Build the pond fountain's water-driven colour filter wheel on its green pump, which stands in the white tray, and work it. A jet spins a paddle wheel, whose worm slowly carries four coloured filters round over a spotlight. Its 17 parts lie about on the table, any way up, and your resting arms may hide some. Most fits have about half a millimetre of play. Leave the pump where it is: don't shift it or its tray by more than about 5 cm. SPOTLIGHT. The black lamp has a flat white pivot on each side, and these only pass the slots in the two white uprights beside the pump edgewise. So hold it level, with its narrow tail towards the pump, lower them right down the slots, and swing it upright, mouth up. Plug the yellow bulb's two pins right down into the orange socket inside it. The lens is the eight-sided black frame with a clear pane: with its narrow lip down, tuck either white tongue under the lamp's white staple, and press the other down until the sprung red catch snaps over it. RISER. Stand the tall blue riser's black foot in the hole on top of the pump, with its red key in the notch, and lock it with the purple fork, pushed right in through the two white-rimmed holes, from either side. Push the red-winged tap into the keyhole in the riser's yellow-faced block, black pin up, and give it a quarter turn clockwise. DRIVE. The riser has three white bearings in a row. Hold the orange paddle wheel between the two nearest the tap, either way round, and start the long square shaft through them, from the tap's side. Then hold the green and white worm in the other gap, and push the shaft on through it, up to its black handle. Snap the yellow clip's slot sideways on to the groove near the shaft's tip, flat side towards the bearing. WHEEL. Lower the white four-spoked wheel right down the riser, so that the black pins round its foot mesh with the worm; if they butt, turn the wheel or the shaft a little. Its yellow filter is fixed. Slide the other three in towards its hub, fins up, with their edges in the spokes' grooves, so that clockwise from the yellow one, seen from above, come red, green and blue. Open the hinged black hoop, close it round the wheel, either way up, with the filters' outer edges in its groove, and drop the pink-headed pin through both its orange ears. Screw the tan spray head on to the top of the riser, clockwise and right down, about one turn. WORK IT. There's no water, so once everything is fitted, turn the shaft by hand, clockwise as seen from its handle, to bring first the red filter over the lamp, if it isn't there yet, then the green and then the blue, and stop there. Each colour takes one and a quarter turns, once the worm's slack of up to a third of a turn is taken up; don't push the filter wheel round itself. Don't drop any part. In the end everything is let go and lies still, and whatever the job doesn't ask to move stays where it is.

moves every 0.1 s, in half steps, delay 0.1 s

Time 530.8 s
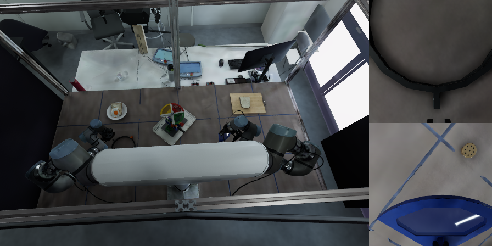C564 R576846396476596514426491433008 L335902404500600500444500417016

R463480512500516496492
R463480512500516498492
R461480514500516498492
R459480514500518498492
R459480514500518496492
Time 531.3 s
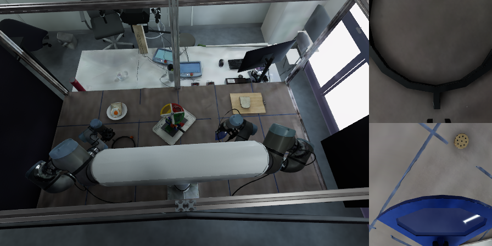C564 R570843398479596516420493440008 L335902404500600500444500417016

R457480514500518496492
R457480514500518496492
R465484512500514498492
R465484512500514498492
R463484512500516498492
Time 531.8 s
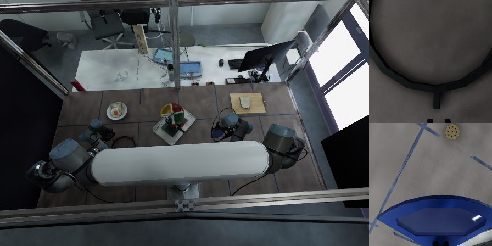C564 R564840400482597518416494446008 L335902404500600500444500417016

R461486514500516496492
R459486516500518496492
R457486516500518496492
R457486516500518496492
R457486516500518496492
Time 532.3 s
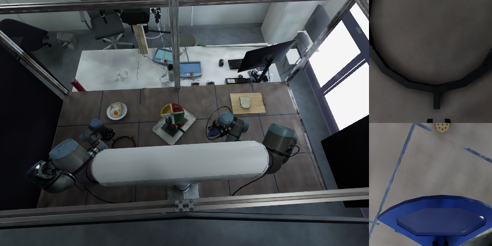C564 R558838402485597519411495454008 L334902404500600500444500417016

R465488512500516498492
R465490512500516498492
R463490512500516498492
R461490514500516496492
R459490516502518496492
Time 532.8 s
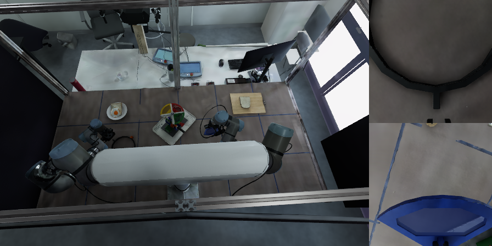C564 R553836404488597521408496461008 L334902404500600500444500417016

R457490516502518496492
R455488515502518496492
R455488515502518498492
R463490512500514498492
R465492514500514498492
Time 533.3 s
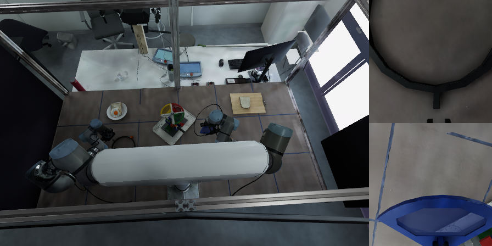C564 R545834407491597523405498470008 L334902404500600500444500417016

R463494514502516498492
R461494514502516498492
R457494516502518496492
R455494515502518496492
R455494515502518496492
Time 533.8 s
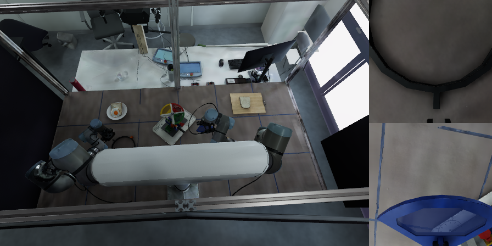C564 R539833409494597524402500478008 L334902404500600500444500417016

R455492515502518496492
R463494512502514498492
R463496514502514498492
R463496514502516498492
R459498514504516498492
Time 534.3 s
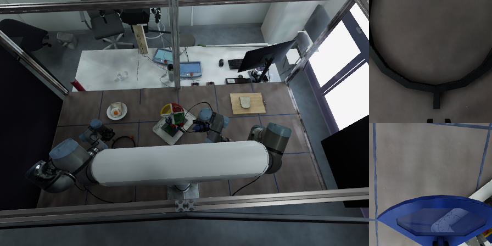C564 R533832411498597526401501486008 L334902404500600500444500417016

R457498516504518498492
R455498515504518498492
R455496515504518498492
R455496515504518498492
R463498514502514498492
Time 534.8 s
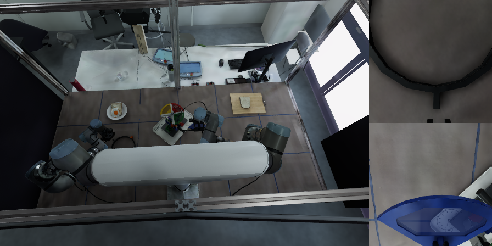C564 R527832413501596528400502494008 L334902404500600500444500417016

R463498514502514498492
R461500514502514498492
R459500514504516498492
R455502515504518498492
R455502515504518498492
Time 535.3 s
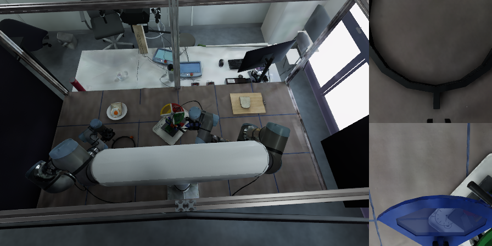C564 R522832415503596529400503502008 L334902404500600500444500417016

R453502515504518498492
R453502515504518498492
R461500514504514498492
R461502514504514498492
R461502514504514498492
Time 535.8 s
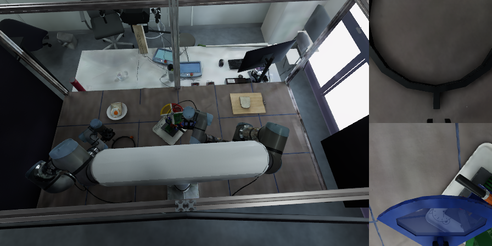C564 R515832418507595530401504511008 L334902404500600500444500417016

R459504514504516498492
R455506515506516498492
R455506515506518498492
R453506515506518498492
R453506515506518498492
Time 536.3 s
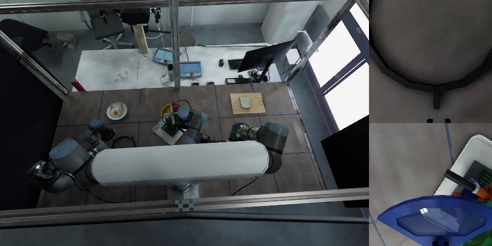C564 R509833420510594532402504519008 L334902404500600500444500417016

R459504514504514498492
R459506514504514498492
R459508514504514498492
R457508516506514498492
R455510515506516498492
